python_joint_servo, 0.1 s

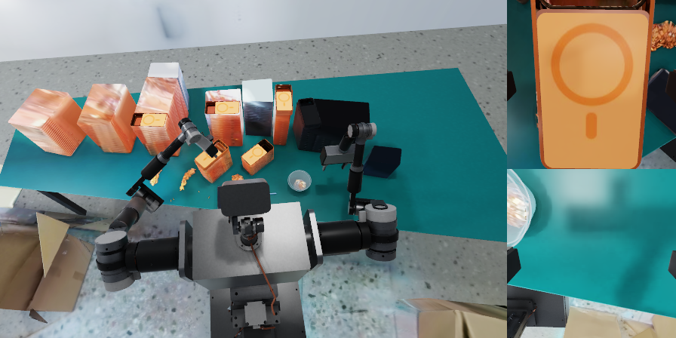R joints 128 -74 -83 -107 17 146 -2, 391 -411 205, -1 1 -100, 1 -100 -1, 82. L joints -130 -85 140 -102 -35 108 -13, 536 155 211, 15 -17 -97, -74 -67 0, 82. Camera -191 -9 1401, 46 -3 -89, -9 -100 -2
right.servo_j([2.226, -1.296, -1.457, -1.871, 0.290, 2.548, -0.029])
right.gripper.move(0.082)
left.servo_j([-2.273, -1.480, 2.441, -1.779, -0.618, 1.884, -0.235])
left.gripper.move(0.082)

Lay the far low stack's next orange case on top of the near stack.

right.servo_j([2.222, -1.299, -1.458, -1.876, 0.289, 2.549, -0.026])
left.servo_j([-2.334, -1.482, 2.387, -1.844, -0.682, 1.983, -0.264])
